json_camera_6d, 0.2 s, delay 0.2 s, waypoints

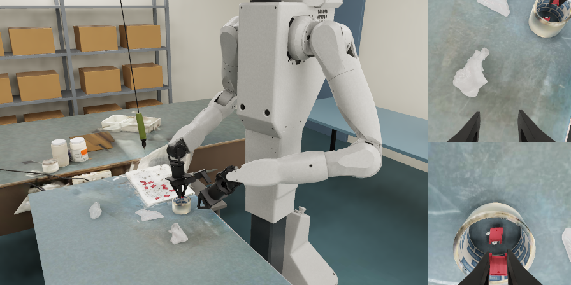R -149 239 1695, 10 97 21, -79 20 -58, 16. L -45 239 1452, -52 56 65, 64 -26 73, 34. Base. Head -55 55. Camera 882, 0 -94 -34
{"right": {"position": [-0.149, 0.239, 1.695], "rotation": [0.609, 0.106, -0.786, -0.787, 0.203, -0.582], "gripper": 0.016}, "left": {"position": [-0.045, 0.239, 1.452], "rotation": [-0.571, -0.790, 0.221, 0.638, -0.258, 0.726], "gripper": 0.034}, "base": [0.000, 0.000, 0.000], "head": [-0.960, 0.967]}

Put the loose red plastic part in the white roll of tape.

{"right": {"position": [-0.142, 0.275, 1.714], "rotation": [0.610, 0.105, -0.786, -0.785, 0.216, -0.580], "gripper": 0.000}, "left": {"position": [-0.045, 0.239, 1.452], "rotation": [-0.563, -0.796, 0.225, 0.647, -0.254, 0.719], "gripper": 0.034}, "base": [0.000, 0.000, 0.000], "head": [-0.960, 0.968]}
